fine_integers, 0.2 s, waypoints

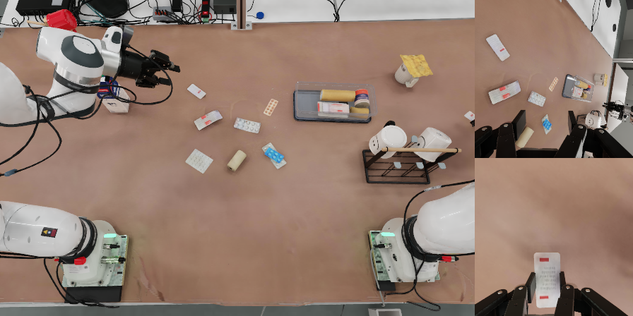R 431 -882 69, 0 5 -100, -59 80 4, 35. L 485 236 289, 20 -74 -64, 18 -61 77, 62. Camera -85 18 1038, 36 1 -93, 0 -100 -2
43096,-88165,6889,-9763,29727,778,3514,48464,23551,28940,22470,3137,1372,6247

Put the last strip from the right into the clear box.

43263,-85165,7826,-10620,29835,396,3,48451,23567,28933,22474,3136,1358,6211
